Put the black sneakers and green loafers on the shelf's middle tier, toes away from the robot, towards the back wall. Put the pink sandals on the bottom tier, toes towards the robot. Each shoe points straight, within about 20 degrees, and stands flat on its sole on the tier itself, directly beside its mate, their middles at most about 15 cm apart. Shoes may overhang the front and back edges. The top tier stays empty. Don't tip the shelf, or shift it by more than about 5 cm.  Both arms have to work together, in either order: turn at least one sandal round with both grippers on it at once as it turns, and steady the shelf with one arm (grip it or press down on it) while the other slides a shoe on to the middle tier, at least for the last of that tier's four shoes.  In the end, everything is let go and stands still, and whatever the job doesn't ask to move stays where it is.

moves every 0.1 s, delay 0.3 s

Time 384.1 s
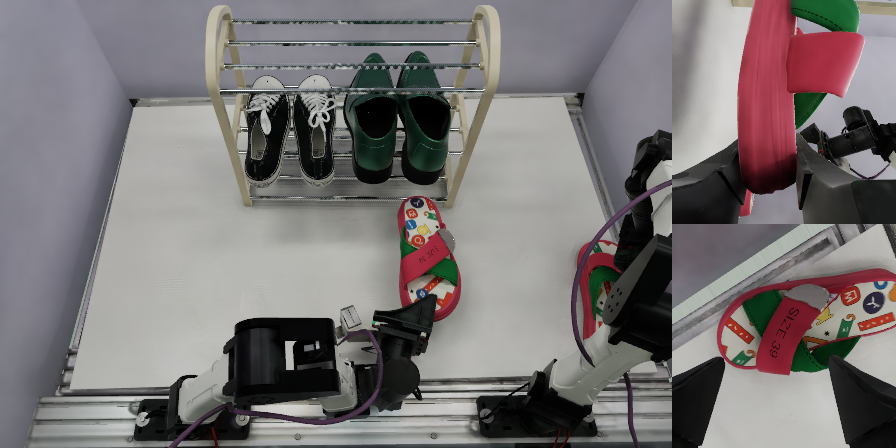C560 R634705346551582475451503413088 L537715332528506596498400507030

R505524501503499497500 L510511546501506505490
R505522501503499498500 L513508548501506504490
R504518500501499499500 L516506551501506503490
R503516499 L516508552501507505490
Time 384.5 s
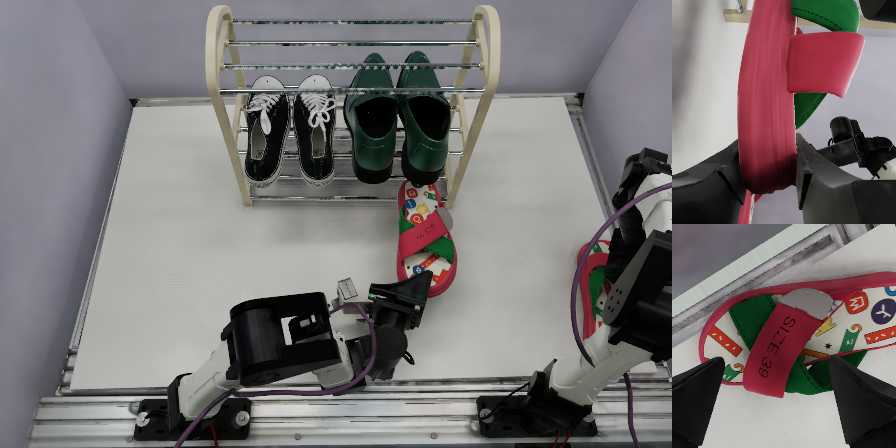C560 R634716344552582474453502412088 L536715345531506595499400506030

R502511499 L515510556501507505490
R502509497 L515511558500507506490
R502505498 L512511560500505506490
R502504497 L509510559500503505490
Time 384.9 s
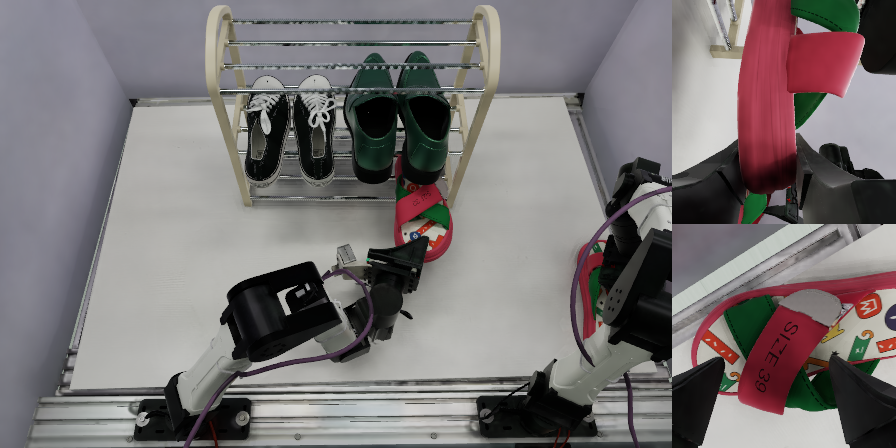C560 R634721345553582476453504412088 L536713363530504595497400505030

R501504496 L507514546501502504490
R501504496 L505518534501502503490
R500503496 L506527519501503504490
R501502497 L508530511501503504490
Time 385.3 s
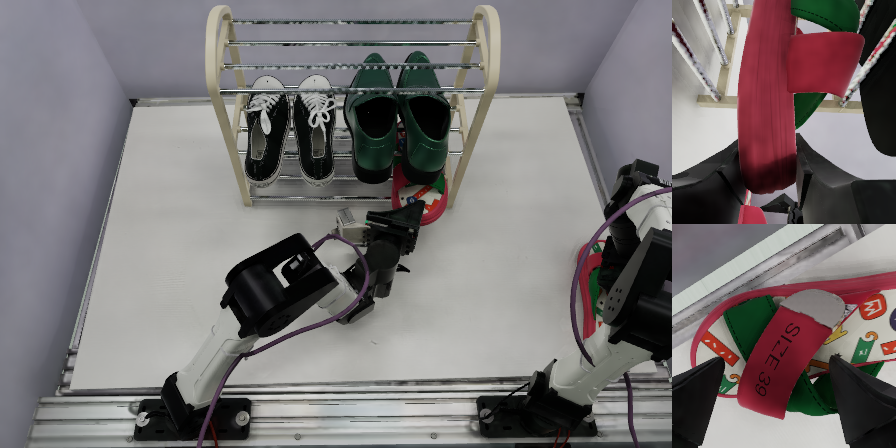C560 R634721345553582477453505412088 L535712382529504596497400505030

R501501498 L509529506501503503490
L509526505502503502490
L508514504503503500490
L508503504504503499490
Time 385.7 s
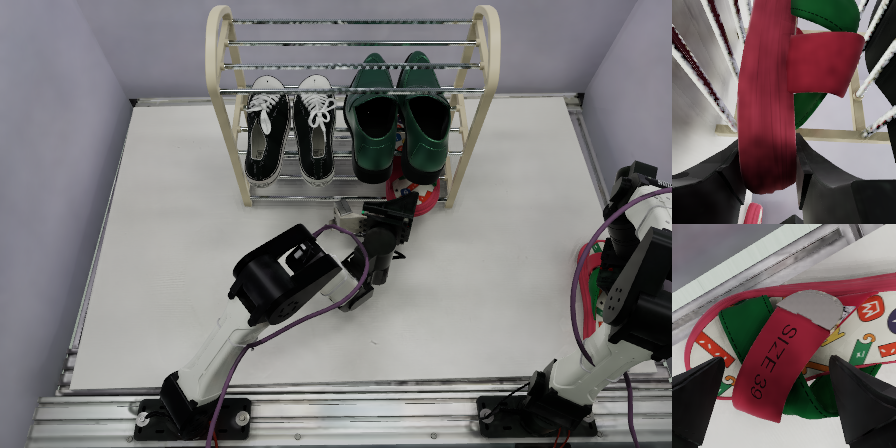C560 R634722344553582476454503411088 L534720389527507596501400507030

L507501503503503499490
L507500503503503500490
L507500503503503500490
L507500503503503500490
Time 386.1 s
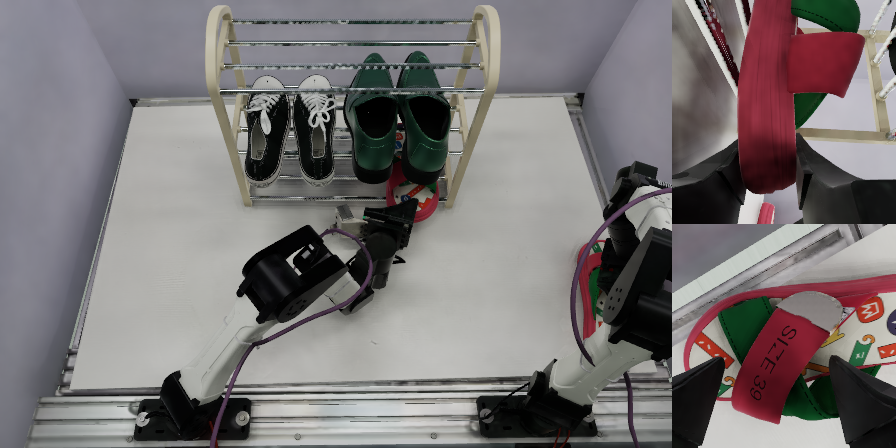C560 R634722344553581476455503411088 L535725389528508596502400508030

L507500503503502499490
L504499502
L502498501
L500497500
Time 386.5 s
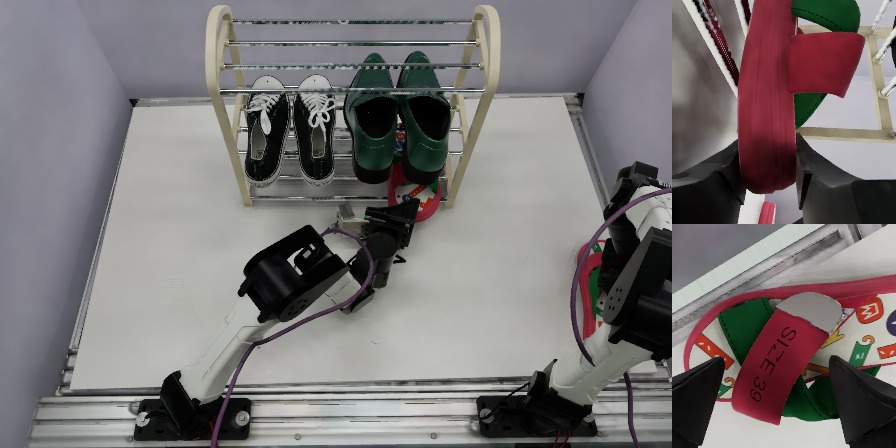C560 R634722344553581476454503411088 L535725390529508595503400507030

L500497501
L499498501
hold
hold
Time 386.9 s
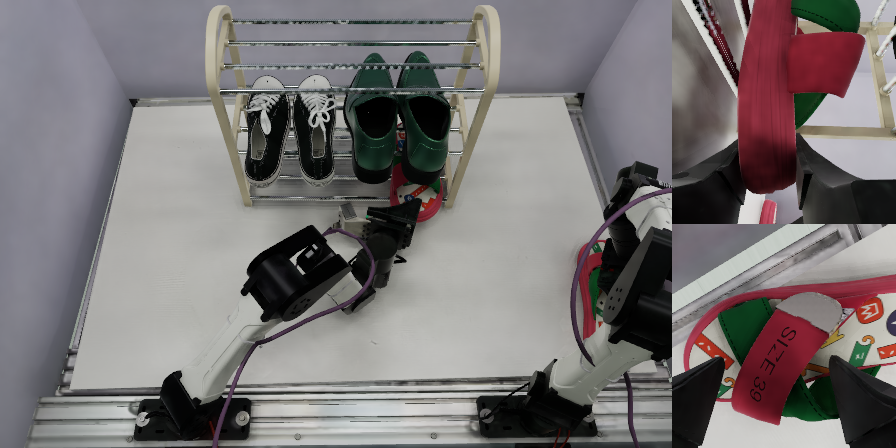C560 R634722344553581476454503411088 L537725390530506595502400505030

hold
hold
R500500500500500500460 L500500500500500500523
R500500500500500500460 L500500500500500500523
R500500500500500500460 L500500500500500500522
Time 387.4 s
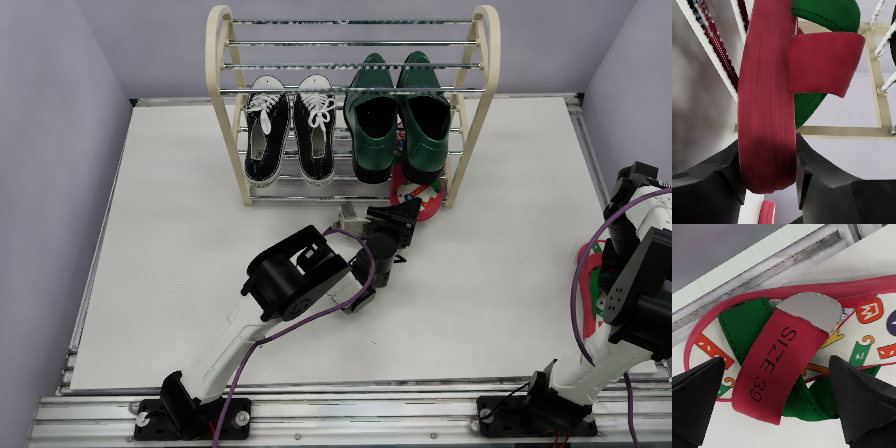C560 R634722344553581476454503411088 L537725390530505595502400505030

R499500500500501501460 L500503500
R499500500500501501460 L499506499
R499500500500501501460 L499506499
L499506499
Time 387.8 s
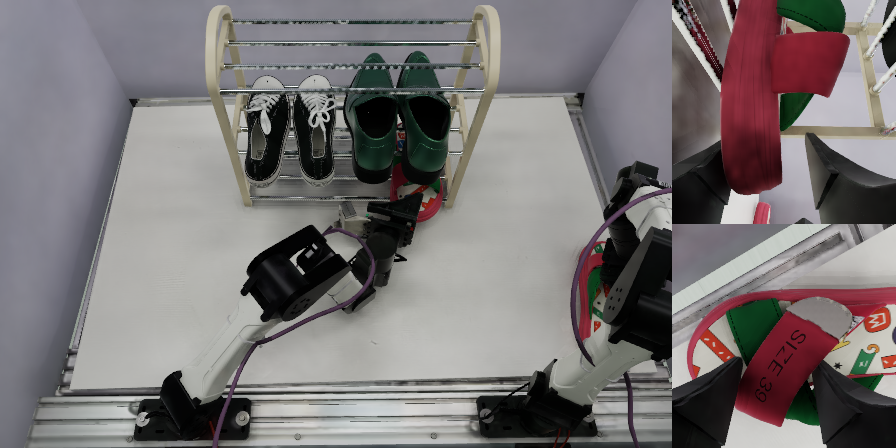C560 R635722344553581476455503411058 L537723390530503595500400503052

L499506499
L499506499
L493505491498499502500
L487505483498497502500
R498489498499501501490 L482504466497498504500
R497479496497500502490 L480495454497499504500
R495466495498500502490 L490494425490519512500
R494455497 L499497404484538519500
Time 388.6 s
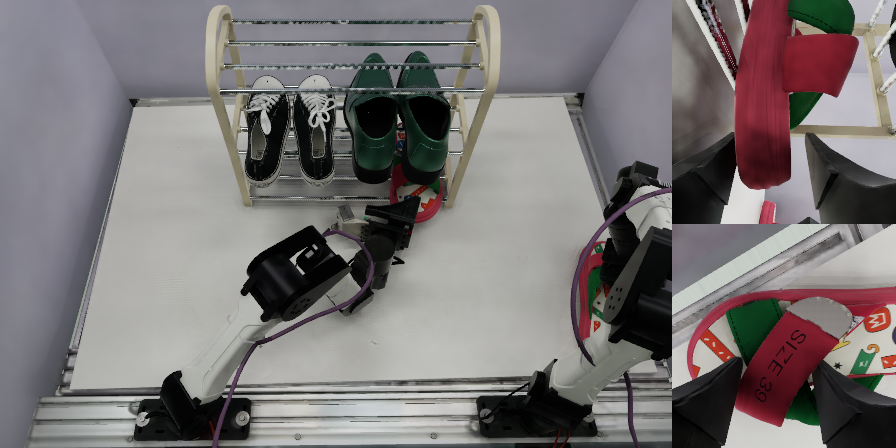C560 R635722344553581476455503411058 L536726389530505595502400505052

R483454498504499503490 L492487403481551521500
R472455496507499505490 L486478408481558522500
R448459493513498509490 L477477421484556520500
R430463492517496512490 L465485432486551520500
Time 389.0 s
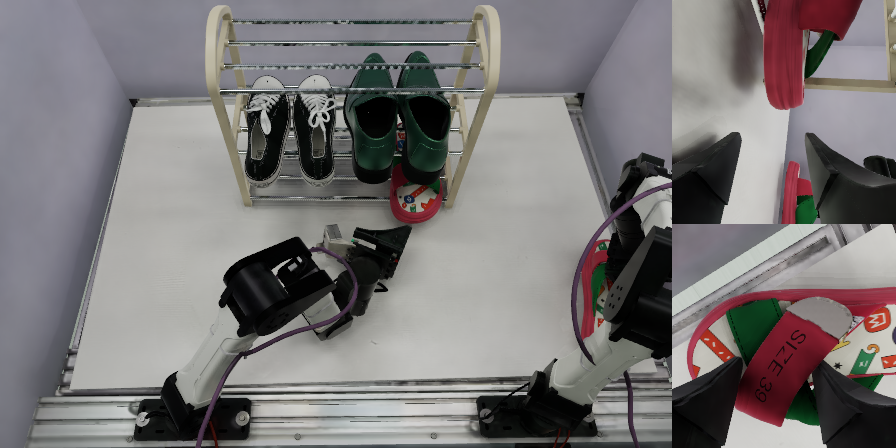C560 R634716343551581472452499412058 L529725369543519588515402514051

R414470490519493514490 L464499437487547520500
R407480483519491516490 L465510436486545520500
R406488478516488517490 L467512436486543517500
R408491478515485517490 L469503439487542513500
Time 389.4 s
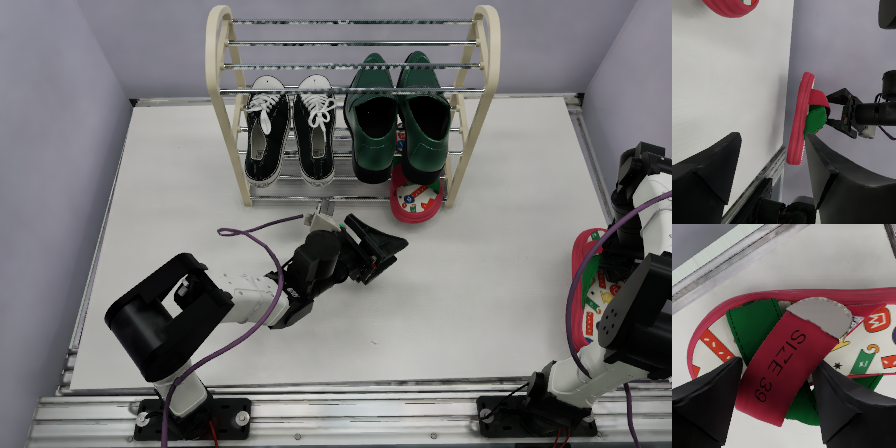C560 R622706342546587481453506412058 L523706353574530560531405509051

R411491478512477515490 L471491444489541507500
R413492477510471513490 L471484446490541503500
R416493474507463510490 L470482444487541499500
R419493471505457507490 L468481441485542497500
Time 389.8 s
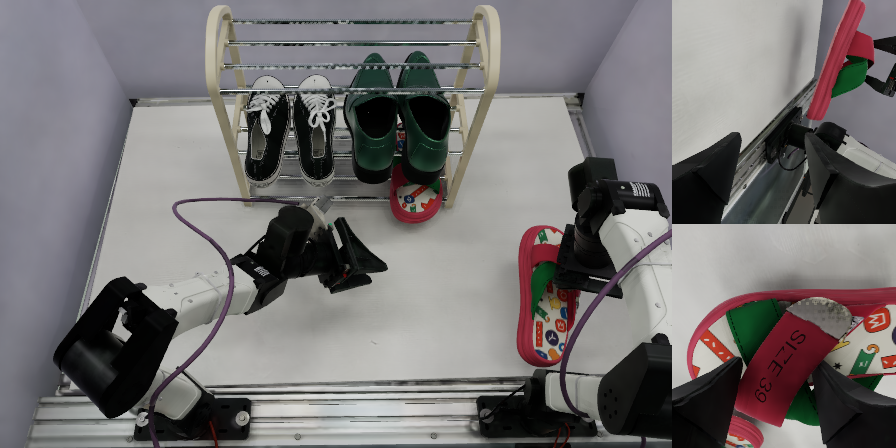C560 R595701337535594502465515407058 L513706341584545529547412503051

R421494468503452503490 L469481442481539494500
R422495465503448499490 L471482445478537493500
R427497462502448496490 L478490450474530493500
R431497463502450494490 L484492455473525493500
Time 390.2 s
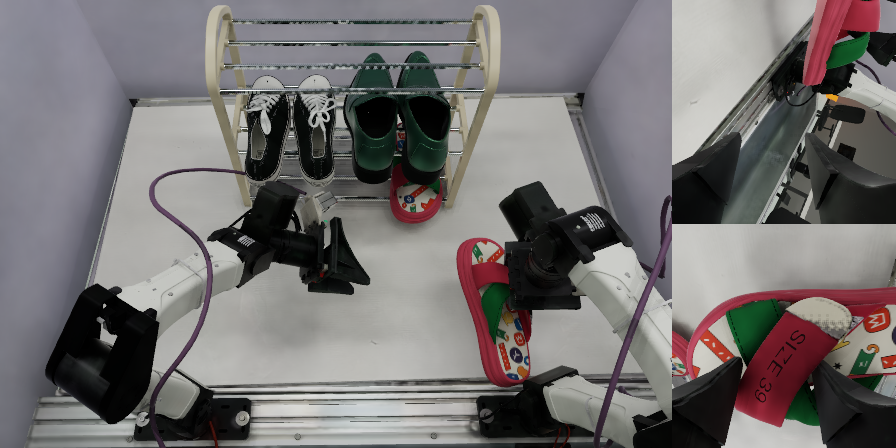C560 R572698331524595518497520402058 L506700333588547502547412493051

R447495471503461495490 L497495463473518494500
R459494478503470498490 L508495473475513494500
R478493489503483501490 L520499481480509496500
R488491498504490502490 L529502485484507497500
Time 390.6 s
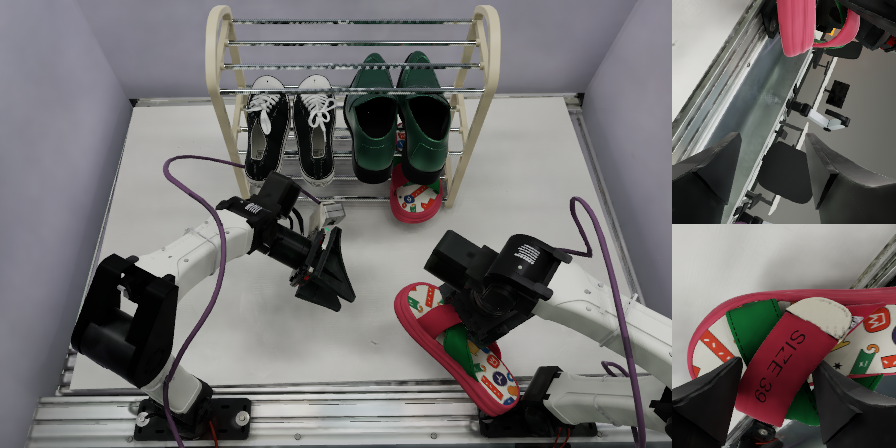C560 R546700316515595527555515418058 L500699323585541466542409495051

R492491503504493503490 L527501486488505498500
R493491503504494503490 L522498488491504498500
R494492502504494503490 L513495491492502498500
R494492502504494503490 L507495492492501498500
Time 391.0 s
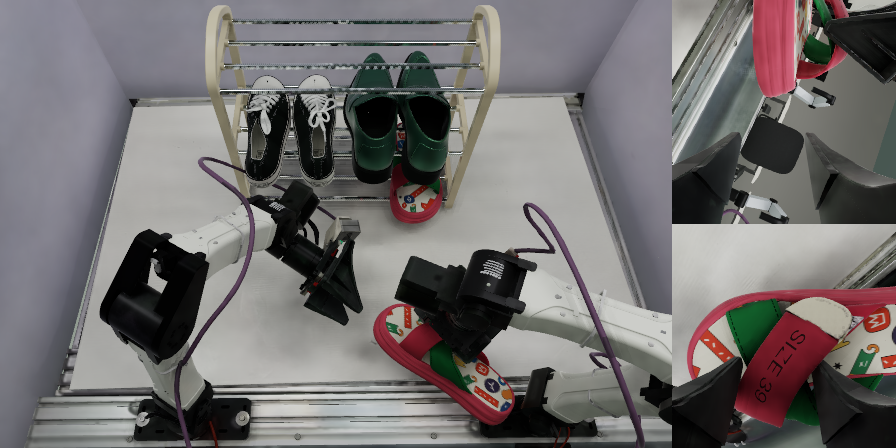C560 R540700311513595528567512427058 L504701319582535455541409503051

R494492502503495503490 L503495493491501499500
R495493502503496503490 L502496491491502499500
R496495502502498503490 L501496490491502500500
R498497501 L501496490491502500500
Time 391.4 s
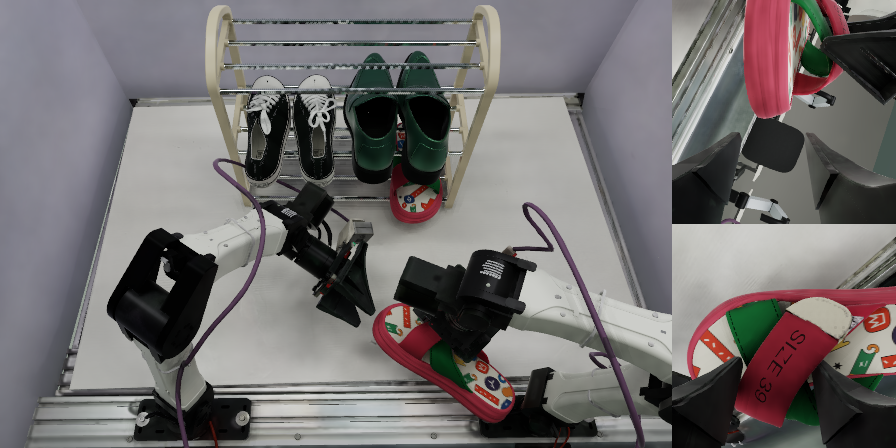C560 R539700311513595529569512429058 L509702319581535453540408502051

L500495491491502500500
L499496493493501500500
L499497495495500501500
L499498497
